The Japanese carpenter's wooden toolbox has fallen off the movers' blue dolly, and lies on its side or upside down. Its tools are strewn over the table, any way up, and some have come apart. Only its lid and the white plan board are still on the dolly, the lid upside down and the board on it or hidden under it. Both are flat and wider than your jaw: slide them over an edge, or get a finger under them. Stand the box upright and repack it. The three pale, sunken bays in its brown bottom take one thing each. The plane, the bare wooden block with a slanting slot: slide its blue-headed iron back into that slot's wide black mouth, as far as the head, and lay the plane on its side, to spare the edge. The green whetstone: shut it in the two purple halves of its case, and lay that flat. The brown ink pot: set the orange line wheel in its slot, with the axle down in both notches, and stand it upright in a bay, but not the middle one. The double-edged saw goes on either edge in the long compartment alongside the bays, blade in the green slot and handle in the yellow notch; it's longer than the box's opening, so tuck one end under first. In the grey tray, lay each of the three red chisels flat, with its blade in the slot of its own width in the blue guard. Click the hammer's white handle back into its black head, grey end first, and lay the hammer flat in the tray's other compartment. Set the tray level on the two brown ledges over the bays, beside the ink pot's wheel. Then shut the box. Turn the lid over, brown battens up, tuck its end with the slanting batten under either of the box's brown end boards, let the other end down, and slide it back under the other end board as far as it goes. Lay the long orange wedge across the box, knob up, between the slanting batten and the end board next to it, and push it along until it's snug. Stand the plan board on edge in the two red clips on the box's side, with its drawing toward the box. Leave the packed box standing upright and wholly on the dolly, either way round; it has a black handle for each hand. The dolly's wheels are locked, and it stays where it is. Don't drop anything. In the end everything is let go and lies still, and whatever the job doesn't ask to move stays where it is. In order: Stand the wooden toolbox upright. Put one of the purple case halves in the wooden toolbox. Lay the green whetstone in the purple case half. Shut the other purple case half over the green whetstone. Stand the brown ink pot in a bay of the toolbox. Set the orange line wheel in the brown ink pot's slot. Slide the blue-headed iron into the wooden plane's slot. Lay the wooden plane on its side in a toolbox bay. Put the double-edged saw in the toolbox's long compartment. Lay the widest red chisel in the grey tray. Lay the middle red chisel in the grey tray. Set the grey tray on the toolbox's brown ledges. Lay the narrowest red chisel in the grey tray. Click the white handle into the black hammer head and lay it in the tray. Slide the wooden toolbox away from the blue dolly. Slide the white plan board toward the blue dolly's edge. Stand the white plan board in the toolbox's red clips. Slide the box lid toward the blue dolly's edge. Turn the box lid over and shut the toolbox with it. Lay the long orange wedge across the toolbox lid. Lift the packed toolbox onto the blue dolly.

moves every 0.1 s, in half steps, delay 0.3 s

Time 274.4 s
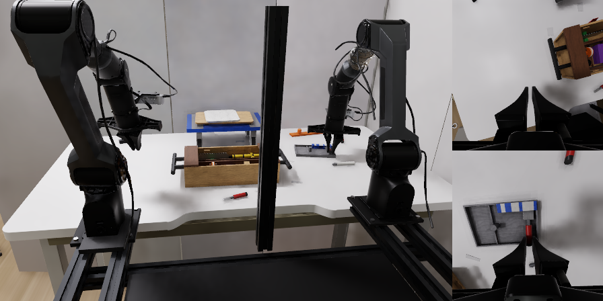C524 R584617508500599512599501486010 L436591456504594534599501487007

R499502505504500500500
R497504502508500498500
R497504499506500499500
hold
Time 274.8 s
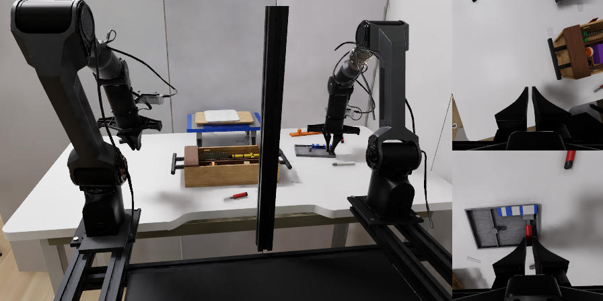C524 R584617510500599512599501486010 L436591456504594534599501487007

hold
hold
R498500497
hold
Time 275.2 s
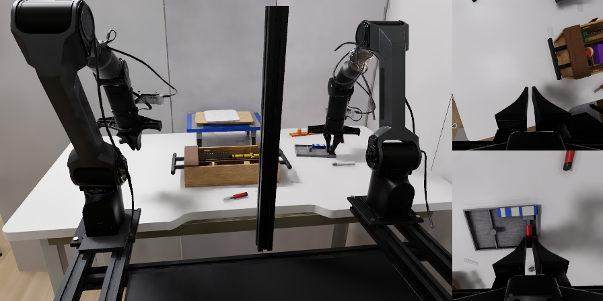C524 R584618510501599514599501487010 L436591456504594534599501487007

hold
hold
hold
R500498500500500500514
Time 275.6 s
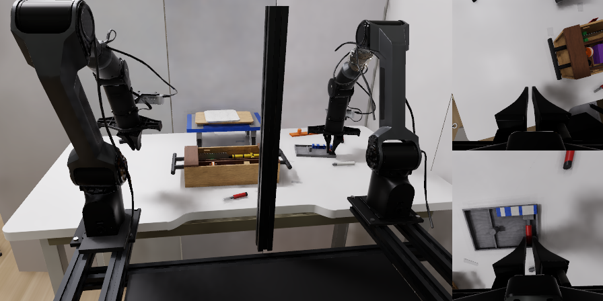C524 R584618509501599515599501486010 L436591456504594534599501487007

hold
R500500500500500500496
R500500500500500500490
hold
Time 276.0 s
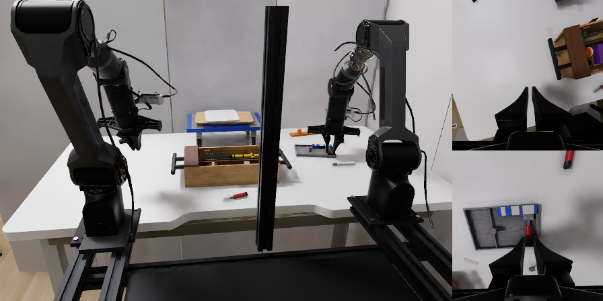C524 R584618509501599515599501486019 L436591456504594534599501487007

hold
hold
hold
hold
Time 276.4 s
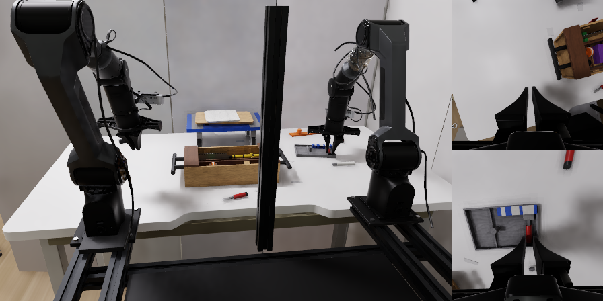C524 R584618509501599515599501486013 L436591456504594534599501487007

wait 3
R500496500
R499490498
R499486498
R499484498
R500478496
R500472496
R499458498
R498446501
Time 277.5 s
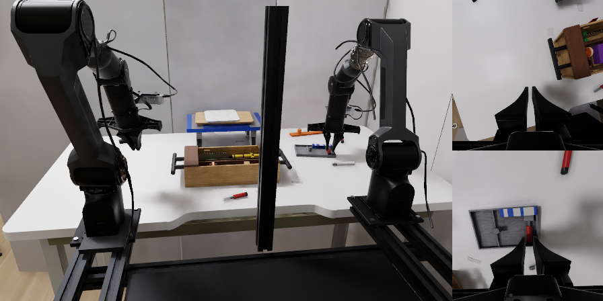C524 R584616510501599517599501486013 L436591456504594534599501487007

R498458504
R498476504
R497492502
R497494502
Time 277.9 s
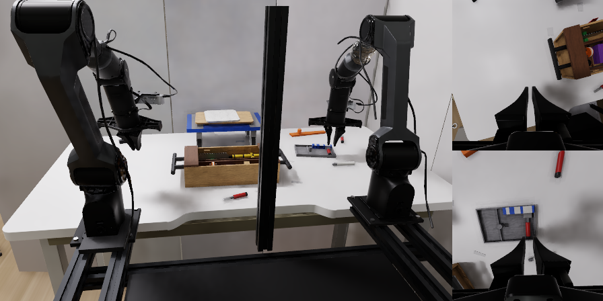C524 R584609509502599516599500486013 L436591456504594534599501487007

R496494505
R498496504
R497498502
hold
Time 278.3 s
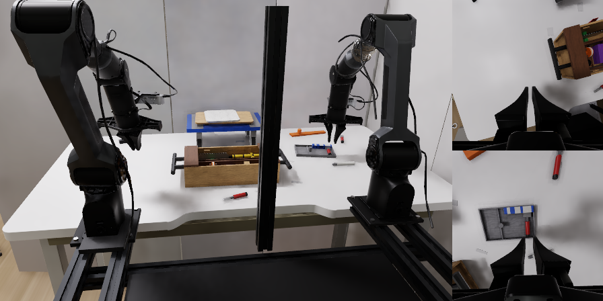C524 R584608509502599516599500486013 L436591456504594534599501487007

hold
hold
hold
R513502515502502499517
